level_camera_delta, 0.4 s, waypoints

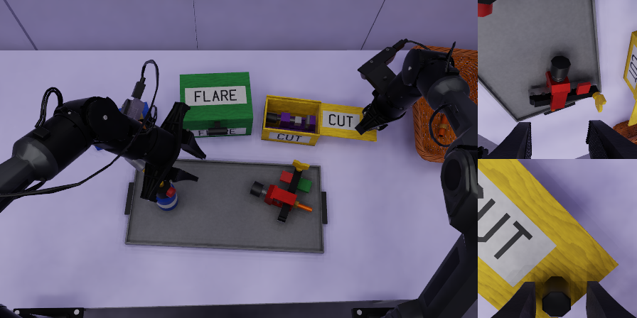R 313 777 428, -8 99 11, 77 -1 64, 32. L -55 671 274, 57 82 0, 30 -21 93, 35. Camera 855, 3 92 39, 100 -4 0

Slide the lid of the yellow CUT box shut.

R496501500500501502501 L500500500500500500501
